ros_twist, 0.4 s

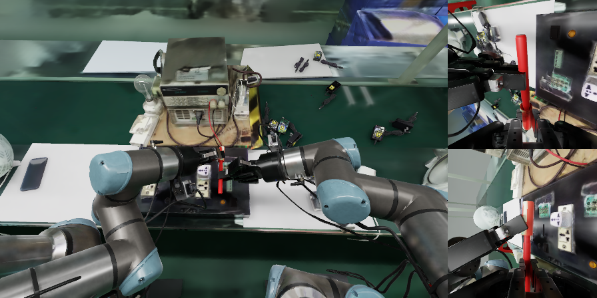R 308 4 229, 1 89 -45, 1 -45 -89, 11. L 370 20 235, 49 -62 -62, 9 74 -67, 17. Camera 73 -3 755, 53 1 -85, 2 -100 0

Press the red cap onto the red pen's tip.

right_twist: {linear: {x: 0.000, y: 0.000, z: 0.000}, angular: {x: 0.00, y: 0.00, z: 0.00}}
right_gripper: {position: 0.000}
left_twist: {linear: {x: -0.008, y: -0.002, z: 0.001}, angular: {x: 0.00, y: 0.00, z: 0.00}}
left_gripper: {position: 0.000}
